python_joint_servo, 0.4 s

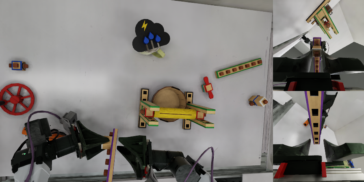R joints 56 110 49 56 -30 -44, 237 154 141, 7 100 -7, 76 -1 65, 51. L joints 18 99 46 -50 73 -34, 250 213 123, 25 -92 -31, 77 -1 64, 31. Camera 449 208 702, -5 -17 -98, 4 -99 16
right.servo_j([0.969, 1.913, 0.861, 0.984, -0.532, -0.762])
right.gripper.move(0.051)
left.servo_j([0.310, 1.730, 0.809, -0.873, 1.272, -0.593])
left.gripper.move(0.031)

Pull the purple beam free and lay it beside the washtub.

right.servo_j([0.988, 1.951, 0.918, 0.940, -0.509, -0.760])
left.gripper.move(0.020)
